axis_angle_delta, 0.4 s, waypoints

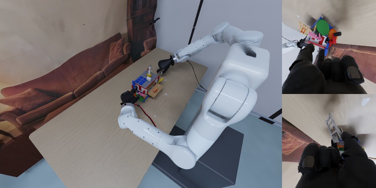R 481 -266 86, -4 38 -93, -86 -49 -16, 29, tips 7 -129 190, 6 -167 192, -6 -136 119, 4 -135 105, 26 -135 103. L 446 149 171, -21 -89 -40, 94 -30 18, 33, tips 13 132 193, 17 175 190, -2 143 106, 14 142 90, 40 133 86. Camera 75 610 843, 39 -54 -75, -81 -59 0

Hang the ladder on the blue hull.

right position: 0.3 2.0 1.5; rotation: 0.75 0.38 -0.55 16.6; gripper: 0.0
left position: -0.6 -0.3 -0.2; rotation: -0.42 0.44 -0.80 1.8; gripper: 3.6; thumb: 0.1 0.1 0.0; index: 0.0 -0.1 0.0; little: 0.0 0.0 0.0
